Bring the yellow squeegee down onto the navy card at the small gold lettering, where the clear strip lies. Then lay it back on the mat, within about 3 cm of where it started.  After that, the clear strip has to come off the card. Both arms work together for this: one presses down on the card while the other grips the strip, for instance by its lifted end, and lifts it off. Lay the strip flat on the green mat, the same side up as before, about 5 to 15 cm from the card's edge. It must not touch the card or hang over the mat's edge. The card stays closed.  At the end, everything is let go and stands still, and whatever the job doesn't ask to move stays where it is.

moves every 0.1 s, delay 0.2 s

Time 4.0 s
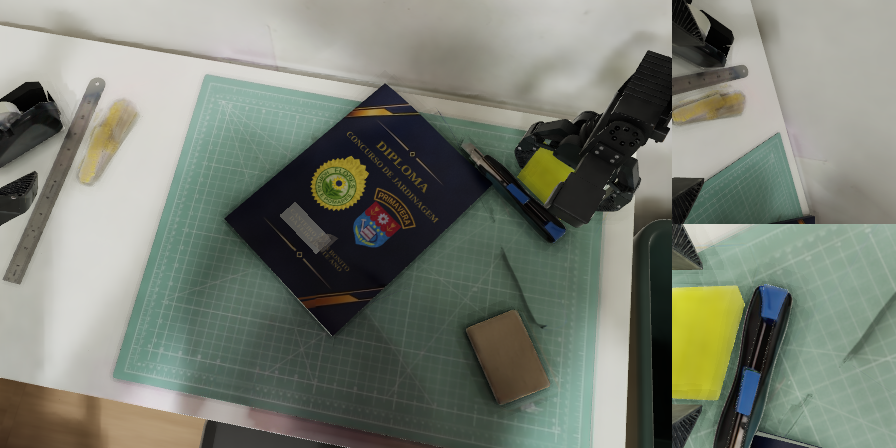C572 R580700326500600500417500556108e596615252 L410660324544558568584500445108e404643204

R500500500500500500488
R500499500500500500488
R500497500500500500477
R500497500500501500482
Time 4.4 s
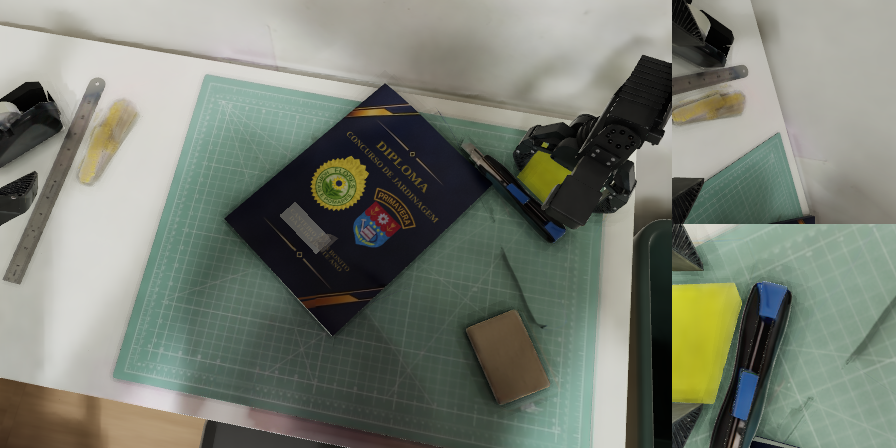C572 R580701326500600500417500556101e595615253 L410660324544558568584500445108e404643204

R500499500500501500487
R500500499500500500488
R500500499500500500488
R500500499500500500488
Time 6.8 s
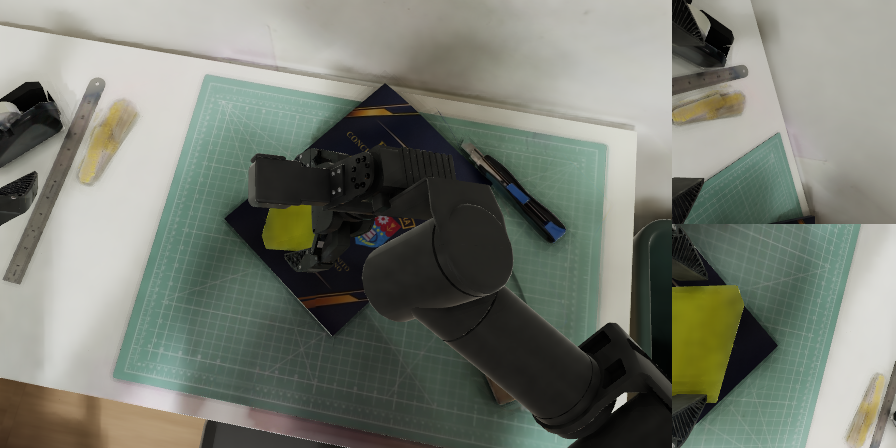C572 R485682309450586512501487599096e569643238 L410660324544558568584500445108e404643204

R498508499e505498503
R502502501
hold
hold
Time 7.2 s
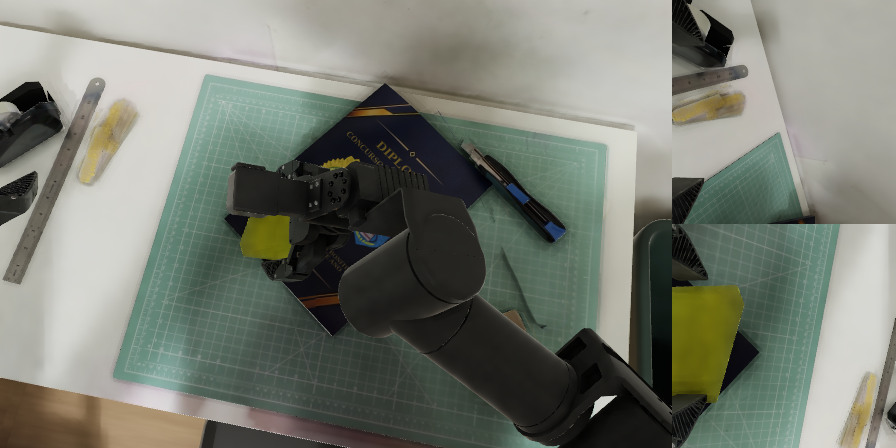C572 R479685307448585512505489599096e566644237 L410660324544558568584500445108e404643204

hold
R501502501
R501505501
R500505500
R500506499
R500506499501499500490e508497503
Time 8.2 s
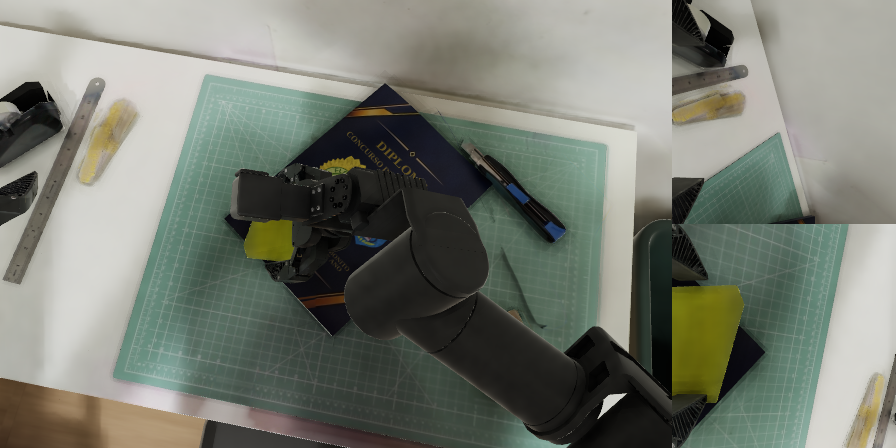C572 R480689308448585513505487599096e568644238 L410660324544558568584500445108e404643204

R500505499
R499505499e506496504
R499504499e507496505
R502503501
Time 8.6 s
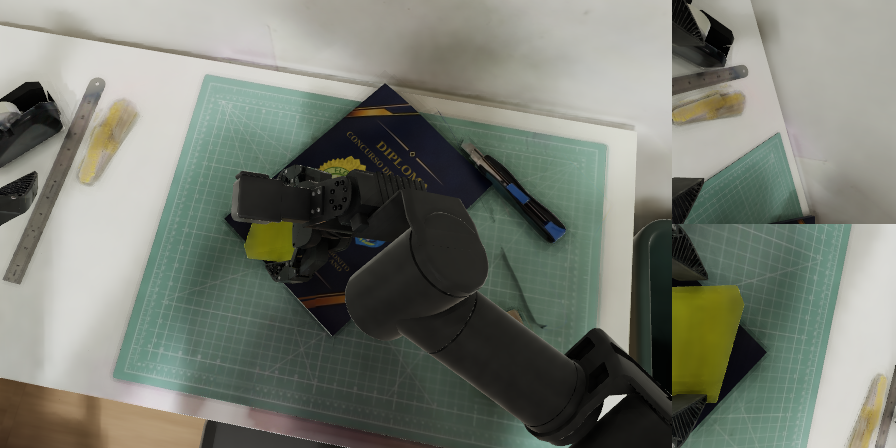C572 R479690308448584513504488599096e568644238 L410660324544558568584500445108e404643204

R501503500
R500503499
R500503499
R499504499
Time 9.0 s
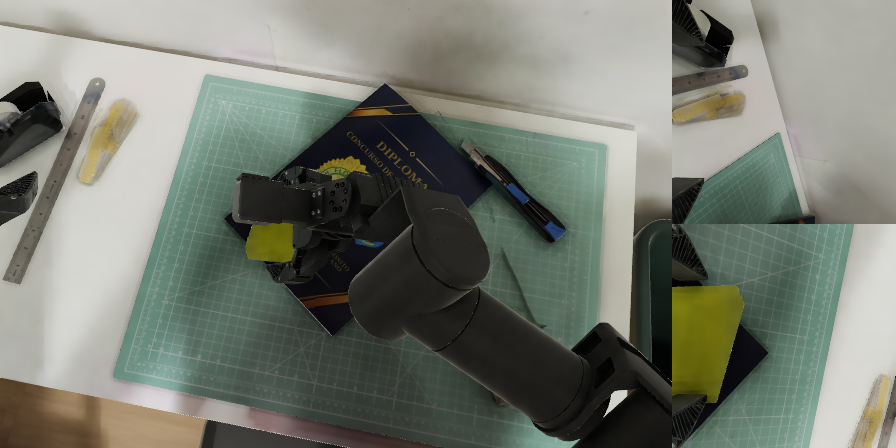C572 R480691308448585513504487599096e570643239 L410660324544558568584500445108e404643204

R499504499e505496504
R500504498e506496505
R500500500
R500500500
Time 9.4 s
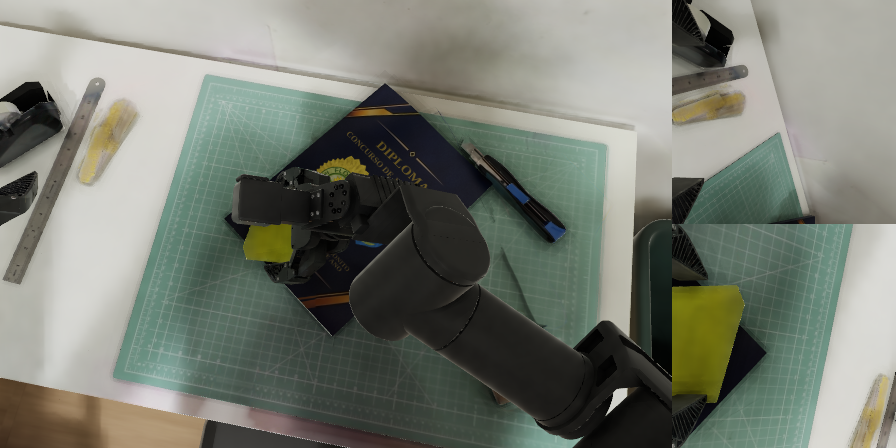C572 R480692308448584514504487599096e570642239 L410660324544558568584500445108e404643204

hold
hold
R498499500497500501490
R496498502495500502490
R496497505492500503490
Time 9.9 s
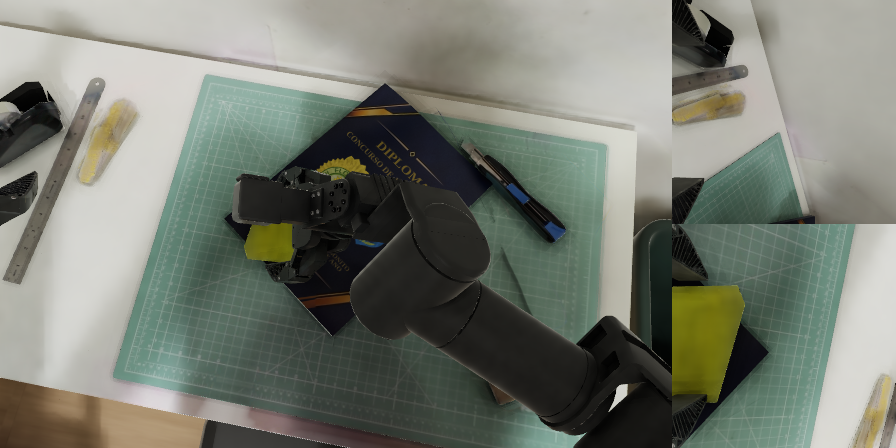C572 R480692308448585513504488599096e570641241 L410660324544558568584500445108e404643204

R497496506489499503490
R499496506490500503490e497488516
R499496506493500502490e500489514
R501498504
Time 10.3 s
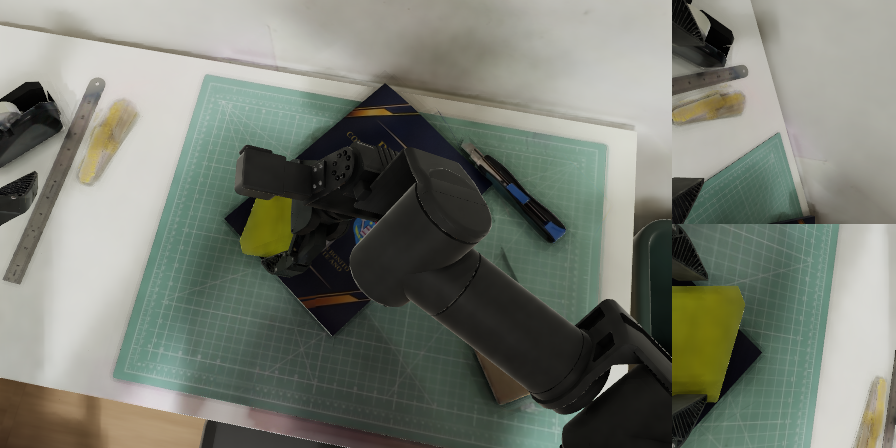C572 R478691309444583500504503600096e568639245 L410660324544558568584500445108e404643204

hold
hold
hold
R499501499
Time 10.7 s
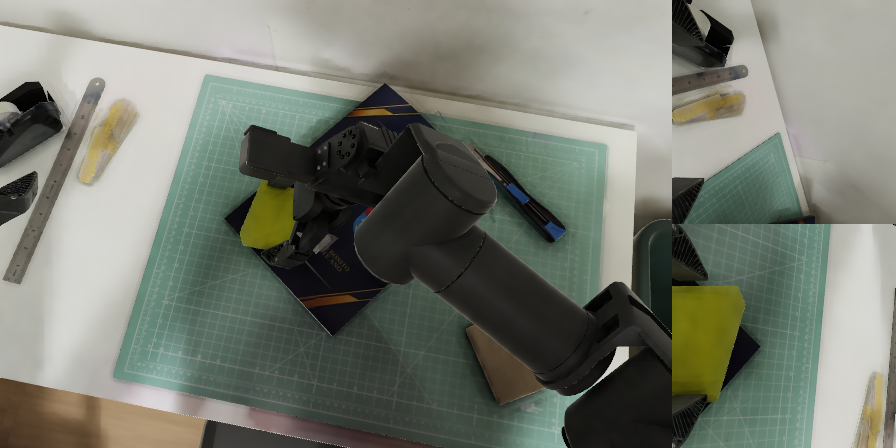C572 R478690311444583498504505600096e568637247 L410660324544558568584500445108e404643204

R499502499
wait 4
R502490500
R504478500
R526473506503493497490
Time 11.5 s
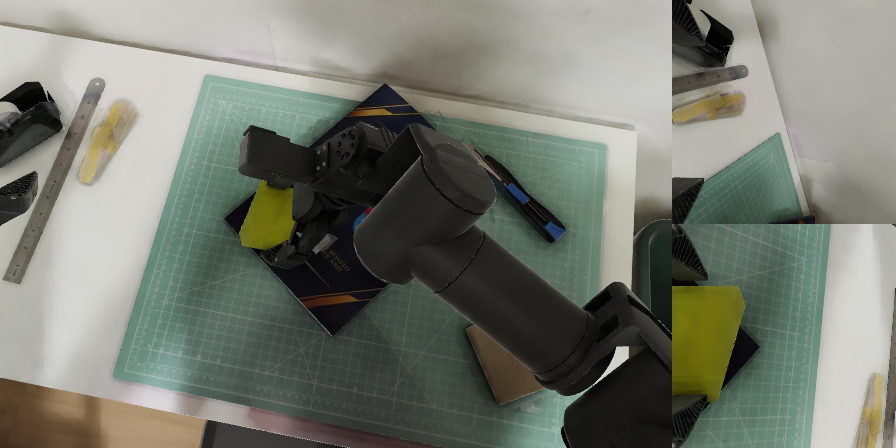C572 R478690310444583497503506600096e569636248 L410660324544558568584500445108e404643204

R547475511506487494490
R563488517508485491490
R564497515507483490490e541473505
R567503514506484490490
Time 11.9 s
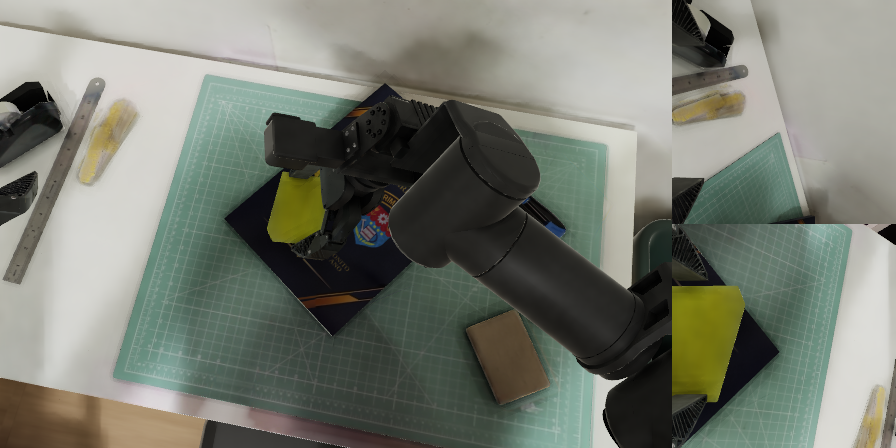C572 R493682312450586493487501599096e580629250 L410660324544558568584500445108e404643204

R567503515507484490490
R567503514507484490490
R567503515507484490490
R567503515507485490490
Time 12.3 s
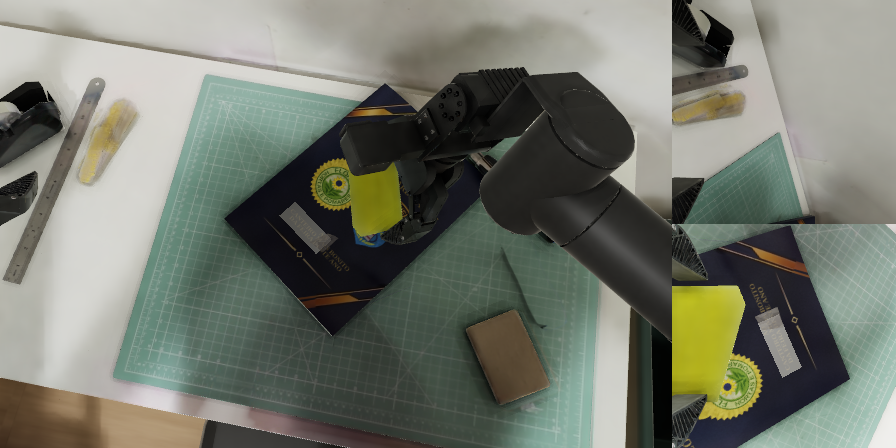C572 R519683315465593490462496592096e593620250 L410660324544558568584500445108e404643204

R567502514506485490490
R567502514506484490490
R567502515507484490490
R567502514507484490490
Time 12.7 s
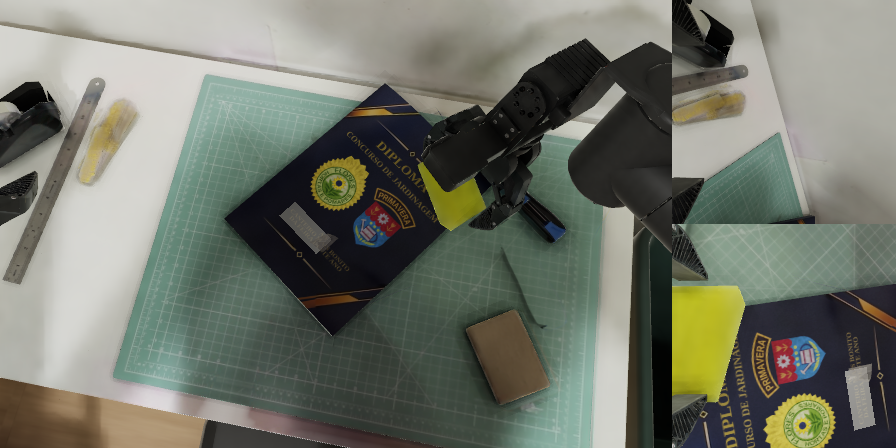C572 R542685319478597491442495581096e600614249 L410660324544558568584500445108e404643204

R566501514506484491490
R563509514506486491490
R560518513506487491490
R537525506503492494490
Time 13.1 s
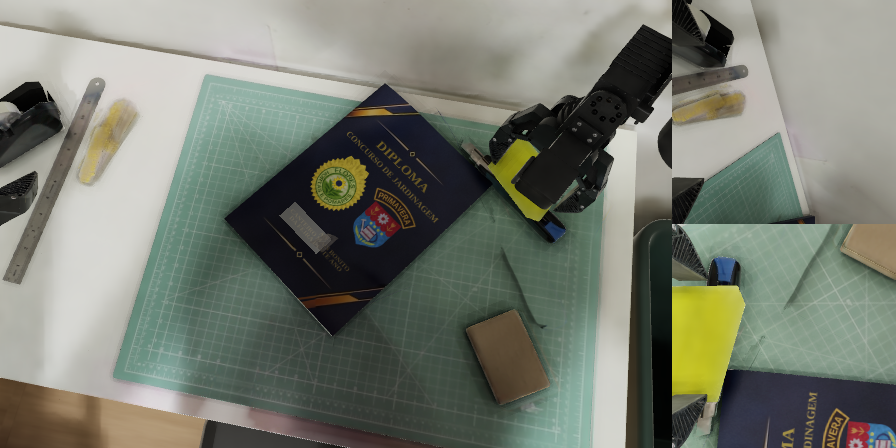C572 R572688324494600497421497562096e603608251 L410660324544558568584500445108e404643204

R516527504501497498490
R502520502
R502513499
R500505500
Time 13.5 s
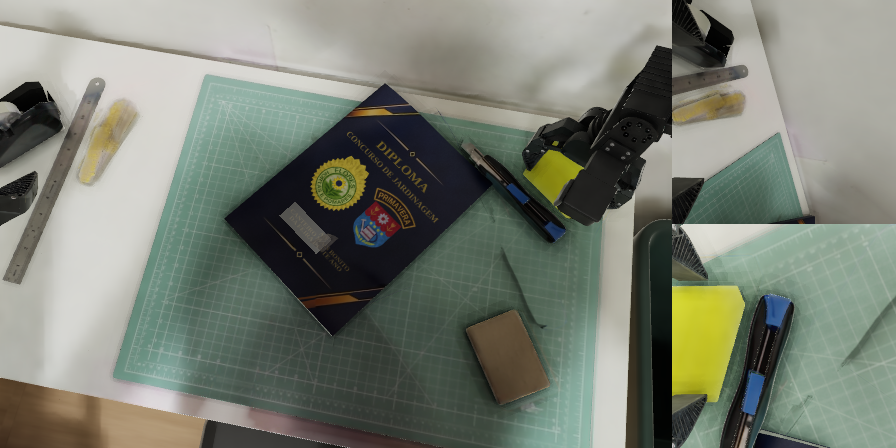C572 R581698326499600500417500555096e601607253 L410660324544558568584500445108e404643204

hold
hold
hold
R501500501500500499514 L508500498500505503460
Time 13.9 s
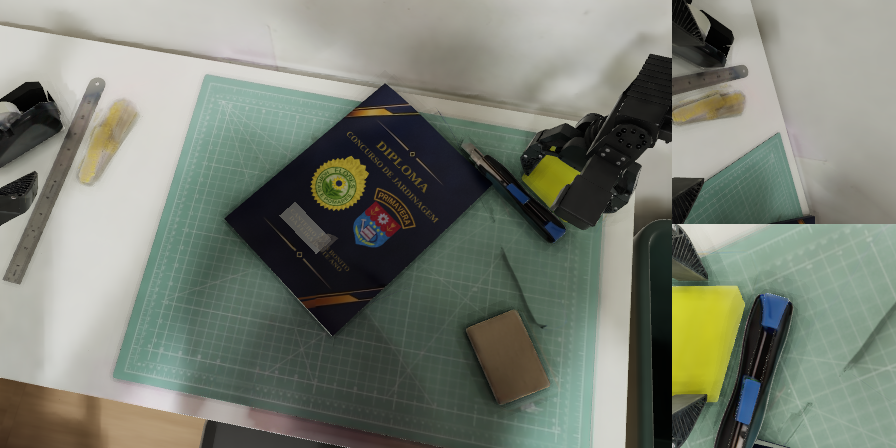C572 R581699325499600500417500555096e600608253 L410660324544558568584500445108e404643204

R501499501500500500513 L517500497499510507460
R501493501500500500511 L528501494498517511460
R500487501500500500506 L535501492498522514469
R498478501 L537502491497523515485
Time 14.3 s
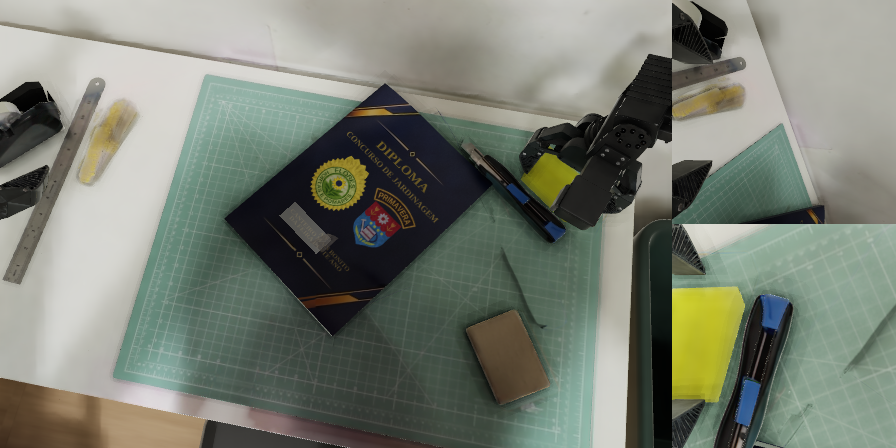C572 R582699325500600499416500555107e600607253 L416660322548563561575507435071e399639205

R497473502 L538502491497523515493
R487470503501501502460 L538502491498523515500
R477470503501500504460 L537503491498523515500
R467479502502499506460 L538504491497523515500
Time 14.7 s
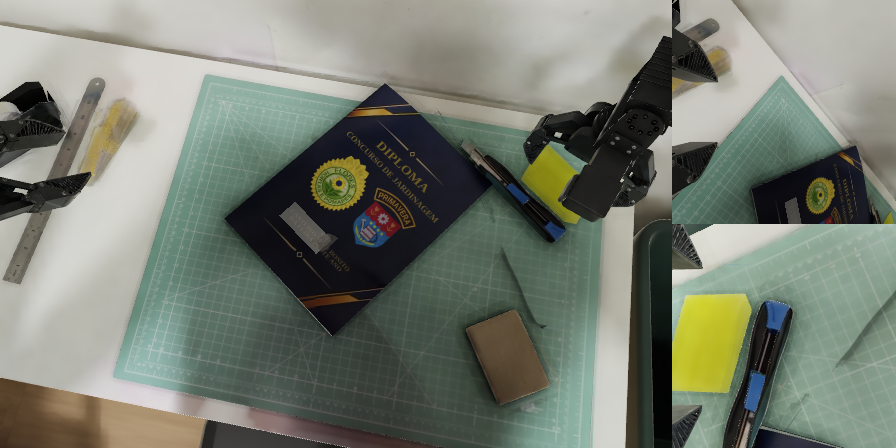C572 R580689325499600499417500556104e602605252 L430660319549575543548518414057e388630212

R463487503502500506460 L538504492498523515500
R460493501500500506460 L538506492498523515500
R458494501500500506460 L539508492498524515500
R458495501501500506460 L539510492498523516500
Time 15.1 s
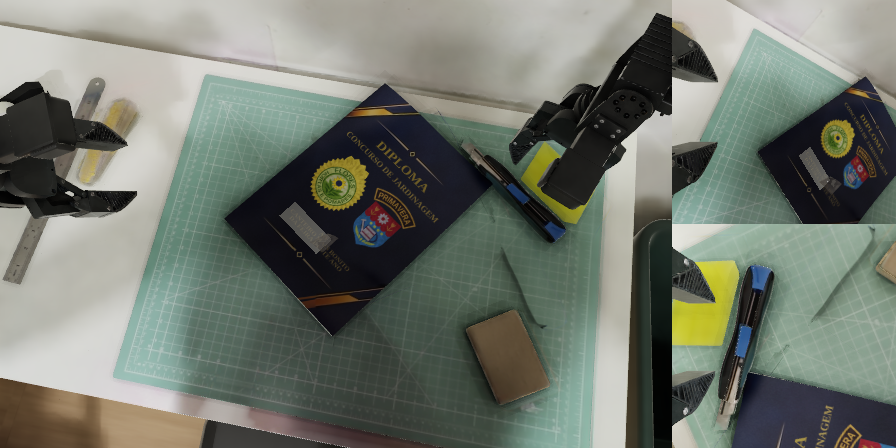C572 R566683327491600501417492556049e603605252 L445662315543587525513522403057e380619227

R458495500501499507466 L538511493498523516500
R461505500501499507478 L541512493498524515500
R464514500501500506492e485517503 L545514494498524515500
R478521499e486517501 L552519492498523514500
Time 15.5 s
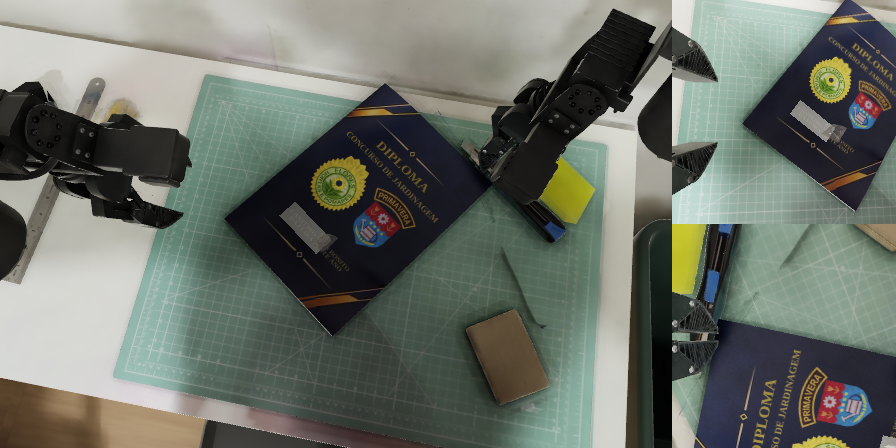C572 R551682328483599503418485555004e600608253 L458667311530595512481518404057e381612245

R488522499 L554523492499523514500
R498516499 L555527490498521512500
R499510499 L555529490498518511500e552507541
R500505499 L545526491499513508500e544499534
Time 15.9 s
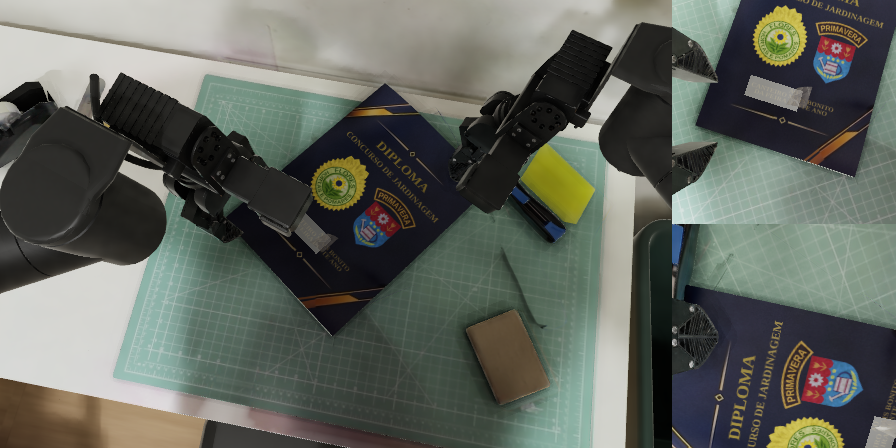C572 R543690328479598503419481555000e596613254 L481677307510599502445507417057e401621265

R500502499 L534521495500509507500
L523515498500505504500
L517510497499504502500
L507505500e508492510
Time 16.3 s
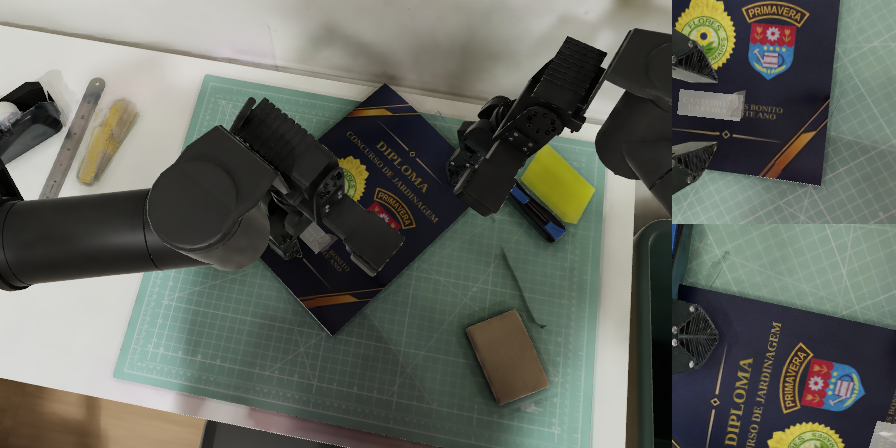C572 R543691328479598503419481555000e595613254 L495685304502600500434501425057e415623275

L502502501e502490508
L498499503
hold
hold
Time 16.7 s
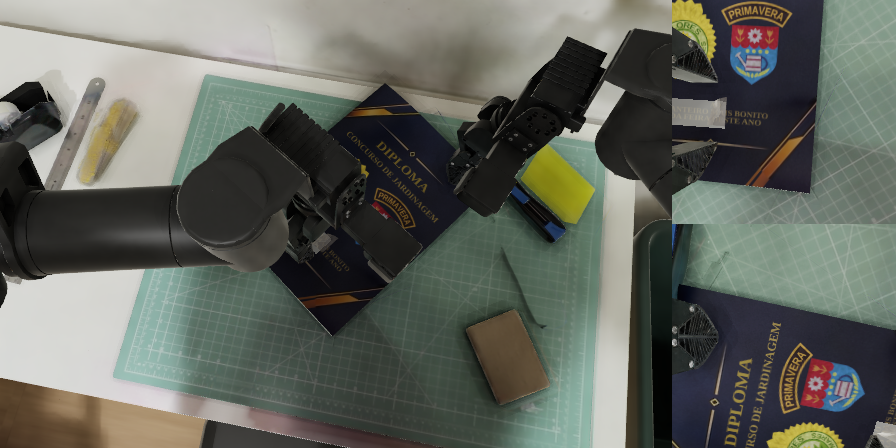C572 R543691328479598503419481555000e595613254 L498687304500600499432500427057e419622278

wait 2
R500501500
hold
R500502500
R500502500
R500502500
R500502500
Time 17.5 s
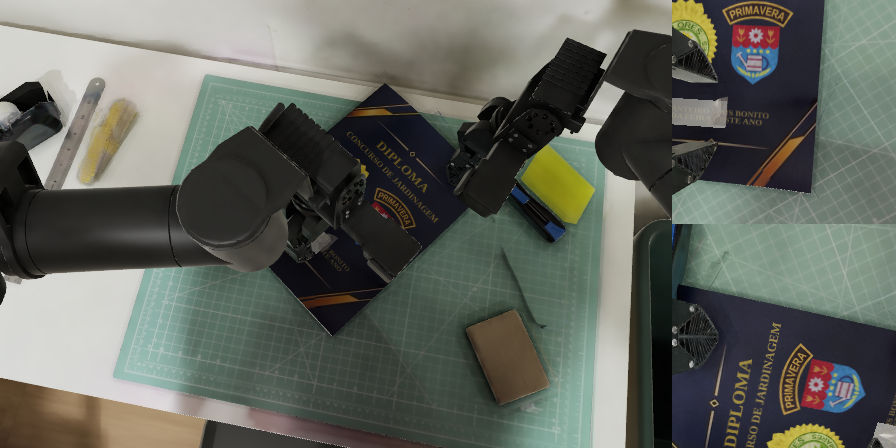C572 R543691328479598503419481555000e595613254 L498687304500600499432500427057e419622278

R500503500
R500502500
hold
hold
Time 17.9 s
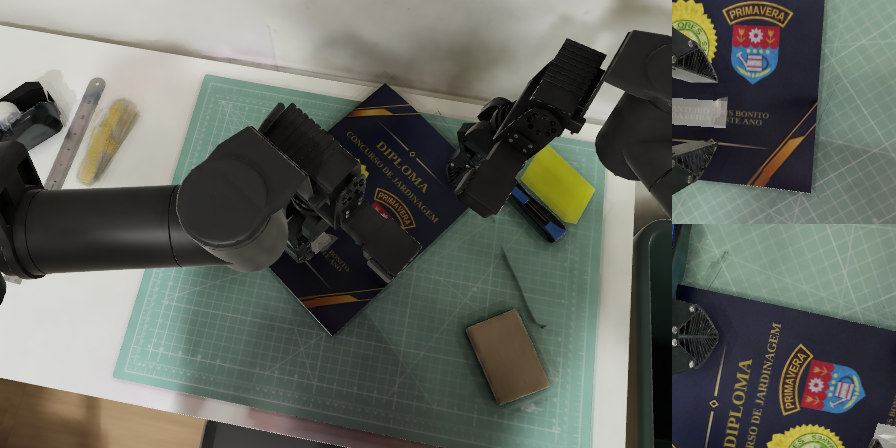C572 R543691328479598503419481555000e595613254 L498687304500600499432500427057e419622278

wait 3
L501508499
L502516498
L501517497500499501485
L501512497500499501485e503496504
R500502500 L501506499500500500466e501491507
R500502500 L499500501500500501473
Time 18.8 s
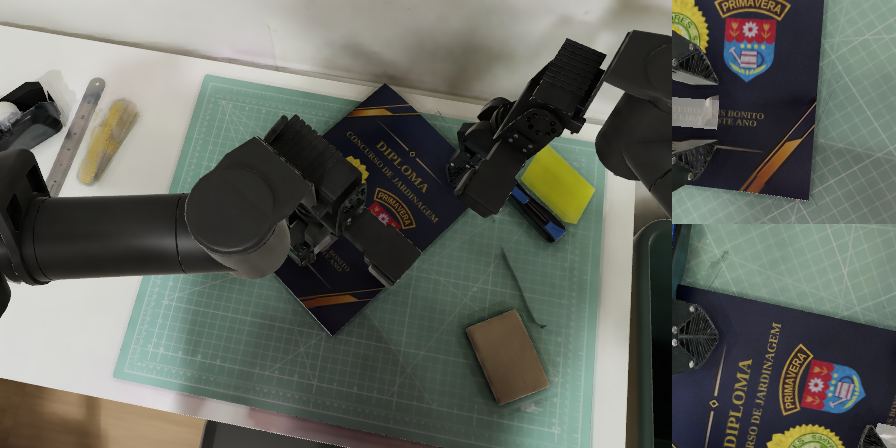C572 R543691328479598503419481555000e595613254 L499693302500600499433500426046e420623277

L499498501500500500482
L500499500500500500493
L500499500500500500493
L500499500500500500493e500494504
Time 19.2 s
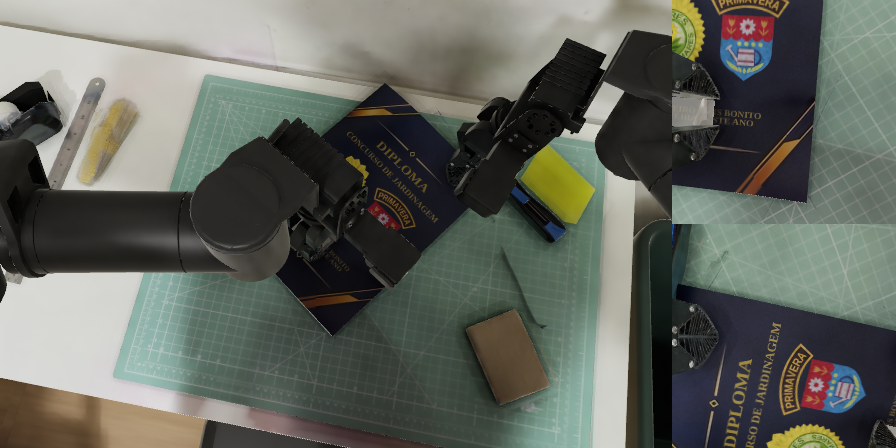C572 R543691328479598503419481555000e595613254 L499692303500600500433500426027e420621279

Le500494504
R500501500
hold
L500493499
L499484499
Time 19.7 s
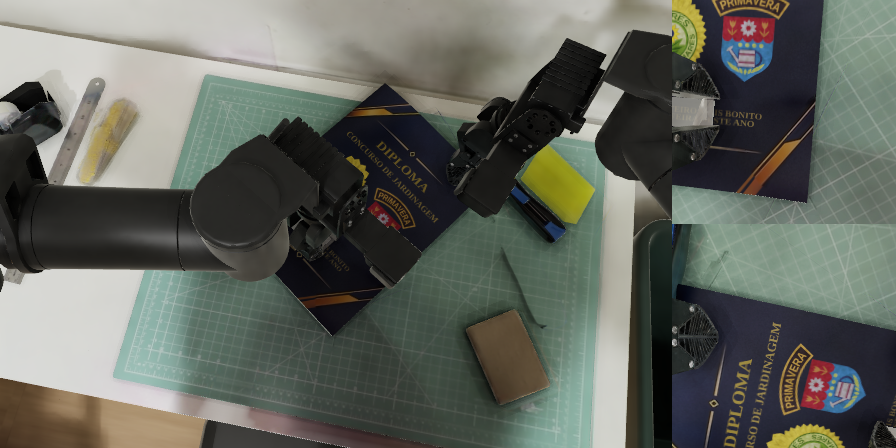C572 R543691328479598503419481555000e595613254 L499692303500600500433500426027e419619280

L488474490
L477468481
L467480472e466478494
L463494466e462480487
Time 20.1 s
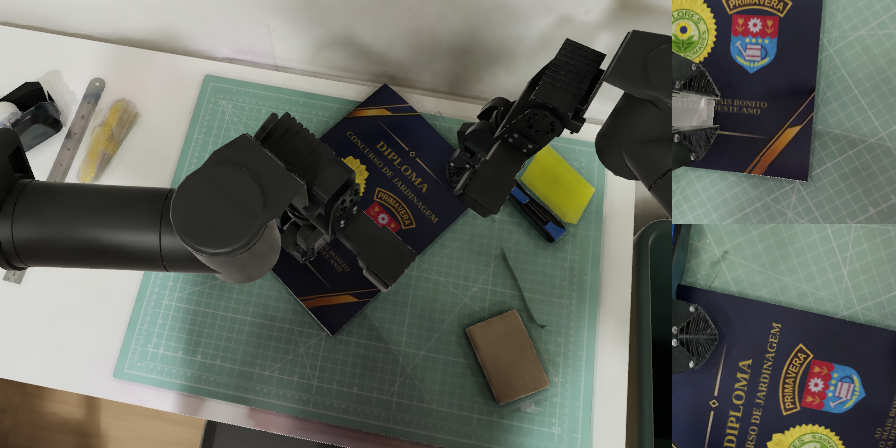C572 R543691328479598503419481555000e595613254 L494683299500600499433499426027e414616279

L458501462500500501490
L459502462
L461512463
L463521465499499500490
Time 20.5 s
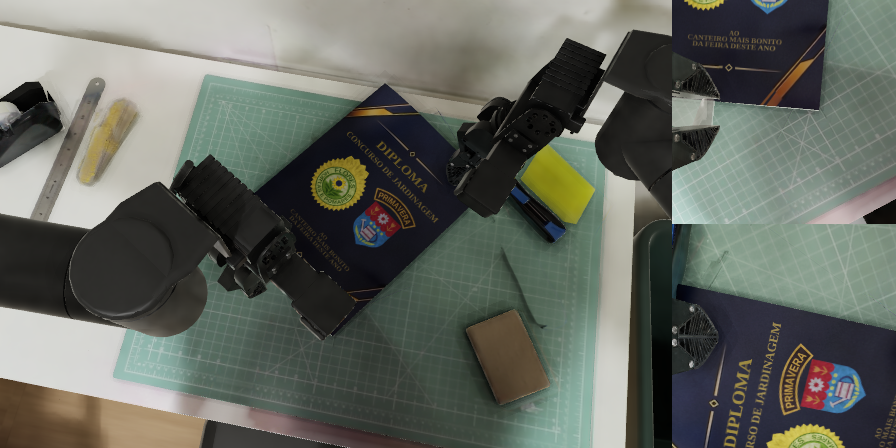C572 R543691328479598503419481555000e595613254 L477682285500600501433500426027e399610272

L477525475
L490525486
L497519496
L498513498
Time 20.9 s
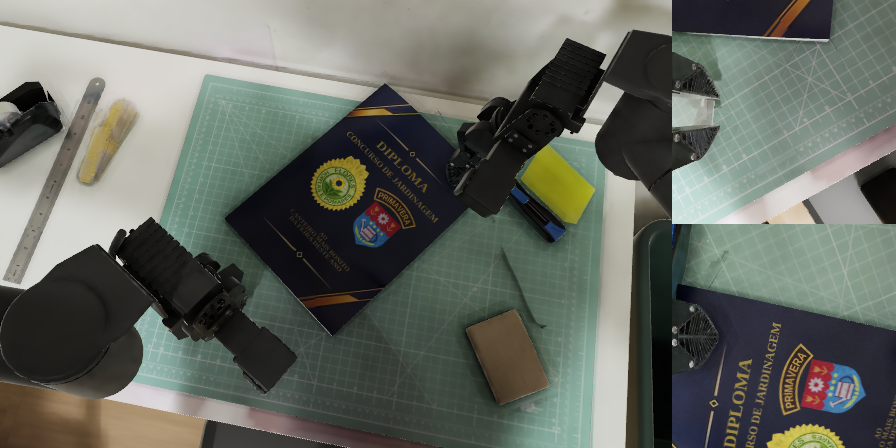C572 R543691328479598503419481555000e595613254 L468690277500600500433501425027e389609263

L499506499
L500503499
hold
hold
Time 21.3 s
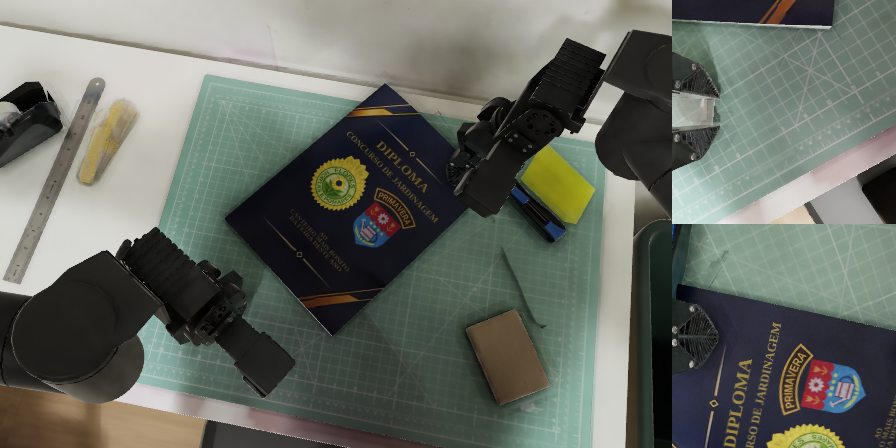C572 R543691328479598503419481555000e595613254 L467693276500600500433500425027e389610262

hold
hold
hold
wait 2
R500495500500500501500 L500500500500500500526
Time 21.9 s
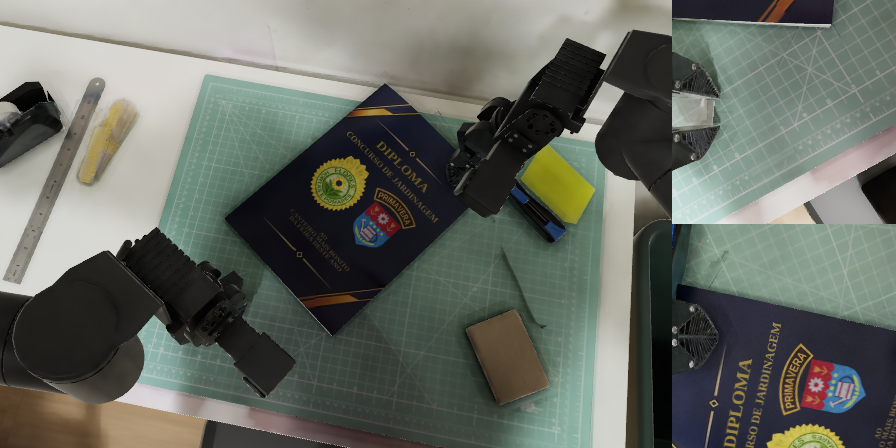C572 R543691328479598503419481555000e595613254 L467693276500600500433500425027e389610262

R500489500500500502500 L500500500500500500526
R503483500500500503540 L500499500500500500521
R505478501501500504540 L500498500500500500508
R508478500501500504540 L500488499
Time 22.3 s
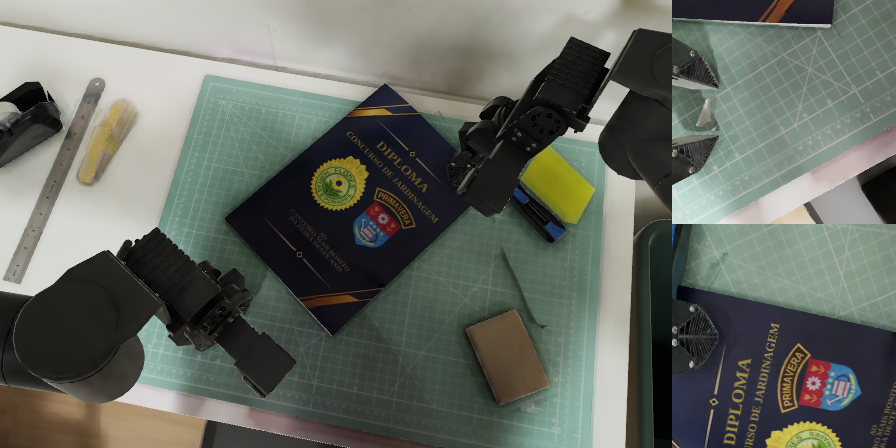C572 R543689327477597503419480555003e596613253 L467693276500600500434500425047e389610262

R510478500501500504540 L500478499
R512479500501500504540 L501467501501500500540
R513480500501500504540 L500461502501500500540
R511485500501500503540 L501466503501500499540
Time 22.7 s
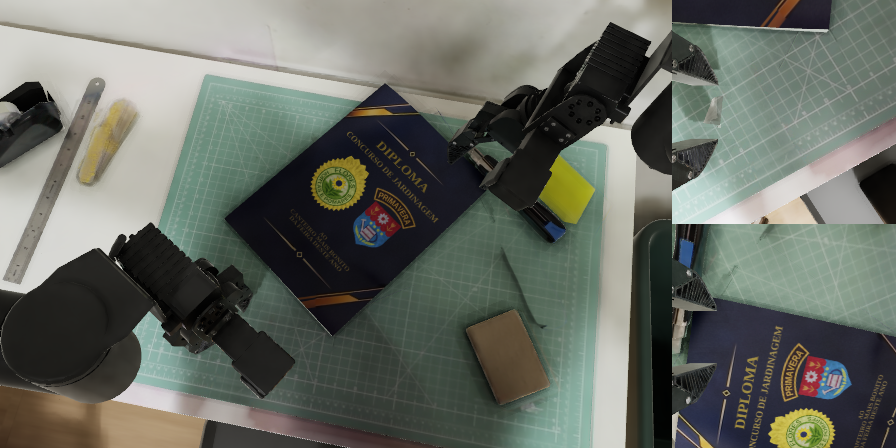C572 R547680327471596504420474555063e601610251 L467686275499600499434499425061e389608263

R508488500501501502532 L501474503501500499528
R503493500500500501520 L500487501500500500516
R501496500500500501508 L500495500500500500508
R500498501
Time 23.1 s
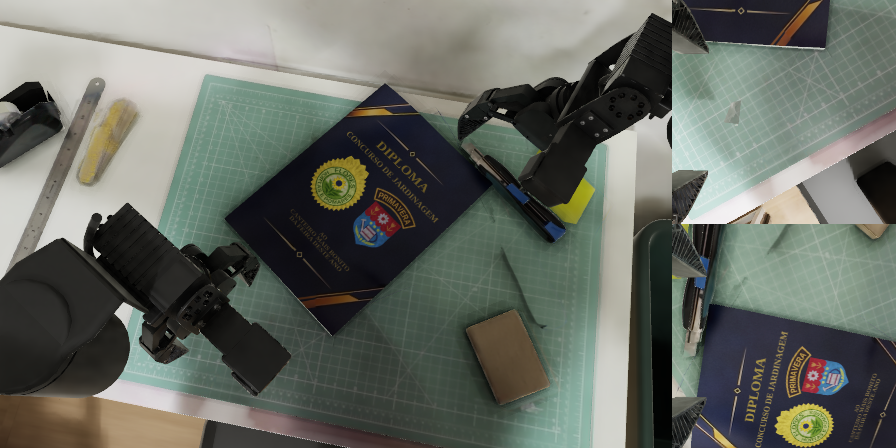C572 R550676326468595504421471555103e603609249 L467676276500600500434500425103e388605264

hold
hold
hold
hold
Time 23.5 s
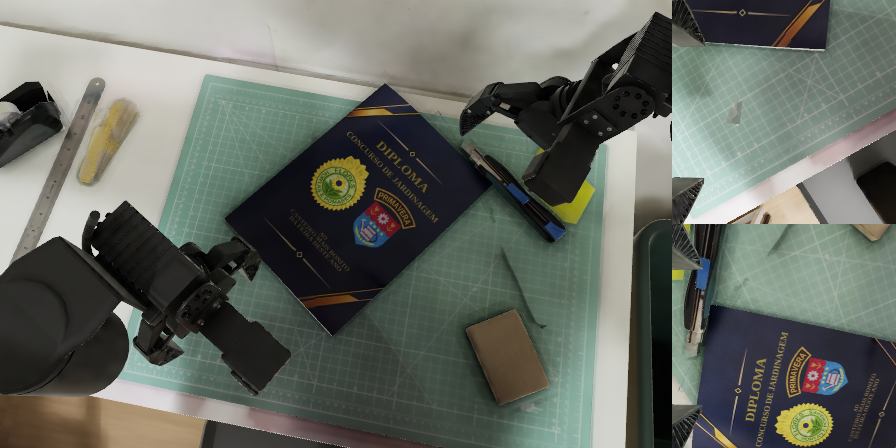C572 R550676326468595504421471554108e604609249 L467676276500600499434499425108e388604264

hold
hold
hold
hold
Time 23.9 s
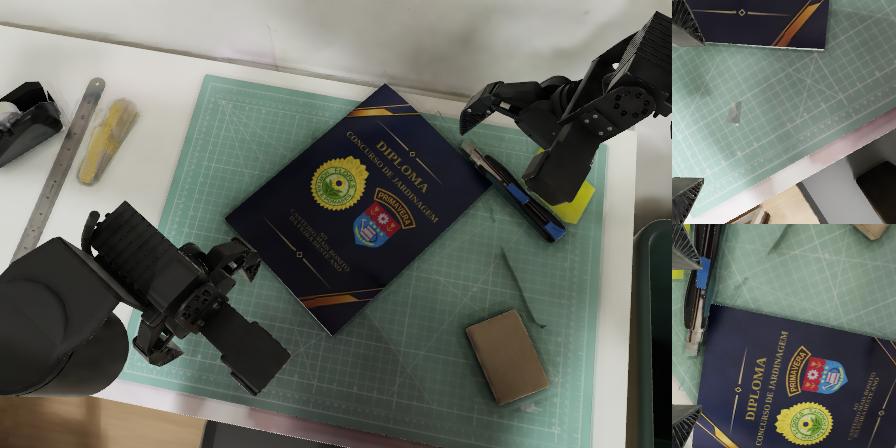C572 R550676327468594504422470555108e604609249 L467675276500600499434499425108e388604264

hold
hold
hold
hold
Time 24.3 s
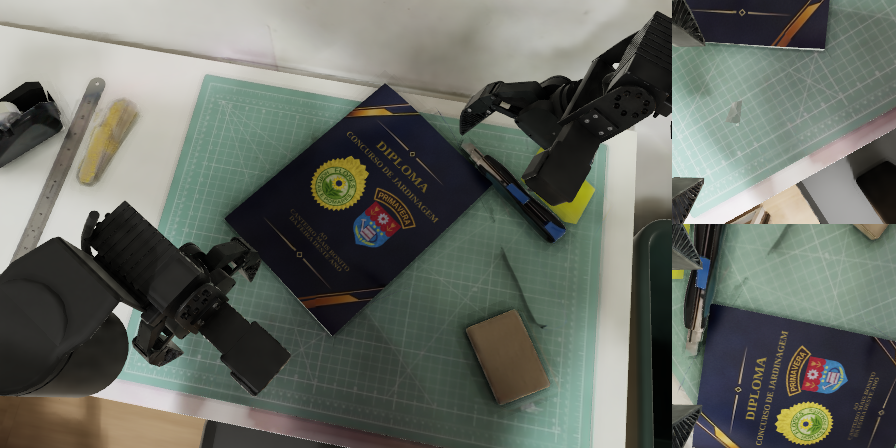C572 R550676327467594504422470555108e604609249 L467675276500600499434499425108e388604264

hold
hold
hold
hold
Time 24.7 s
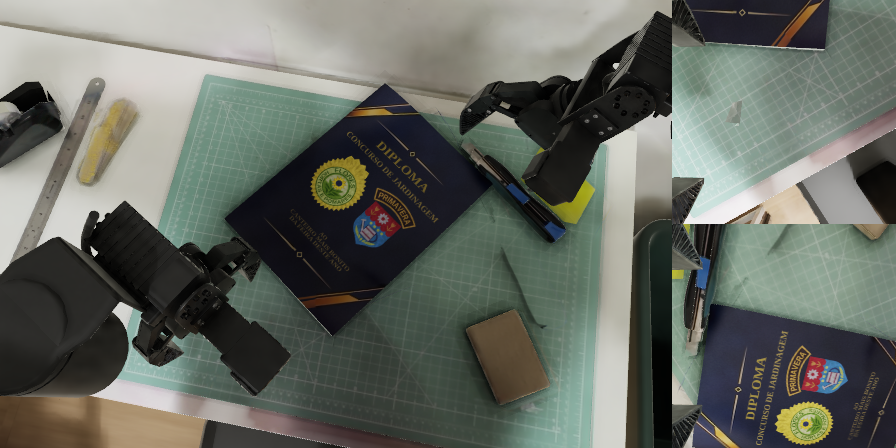C572 R550676327467594504422470555108e604609249 L467675276500600499434499425108e388604264

done
